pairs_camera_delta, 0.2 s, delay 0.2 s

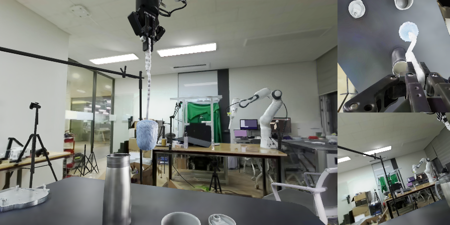R -64 -202 510, 2 99 -11, -72 -6 -69, 13. Camera 333, 0 -100 8

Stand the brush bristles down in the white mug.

position x=+40 y=+9 z=-47 rotation rx=+1.8 ry=-2.2 rz=+1.3 grip=-13
